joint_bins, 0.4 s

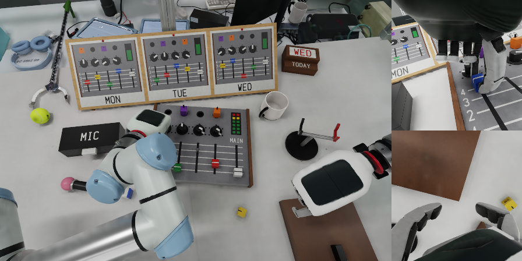R joints 45 -95 141 -200 -143 -147, 208 -320 149, 0 0 -100, -26 97 0, 49, tips 29 99 208, 31 161 208, 11 102 144, -14 105 142, -31 108 141. L joints -19 -142 -98 70 53 98, 498 82 58, 0 0 -100, 98 -20 0, 28, tips -30 97 211, -31 140 212, -14 98 148, 10 103 143, 26 109 141. Camera 157 -4 779, 46 -5 -89, -12 -99 0

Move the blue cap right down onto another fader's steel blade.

128 128 128 128 128 128 144 128 128 128 128 128 128 128 128 128 128 128 128 128 128 128 128 128 128 128 128 128 30 128 129 127 128 127 128 128 128 128 128 128 128 128 128 128
